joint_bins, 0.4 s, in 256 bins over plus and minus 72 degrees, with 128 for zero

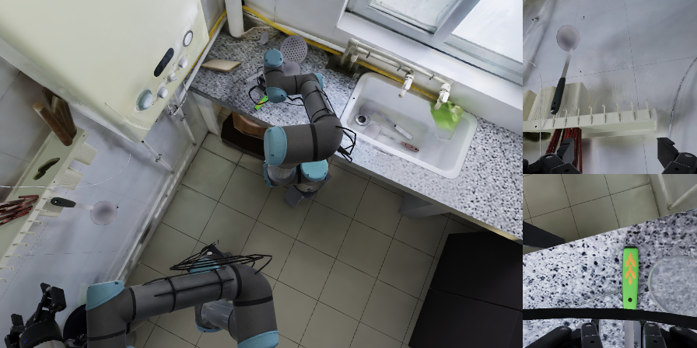R joints 52 -91 129 -128 -90 48, 395 -448 269, 0 0 -100, 100 7 0, 38. L joints 144 -116 78 -95 -128 33, 223 561 893, 82 7 -57, -9 100 0, 88. Camera -74 72 1764, 15 -14 -98, -70 -72 0

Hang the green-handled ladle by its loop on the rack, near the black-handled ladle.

129 129 128 127 128 129 112 128 128 128 128 128 128 255
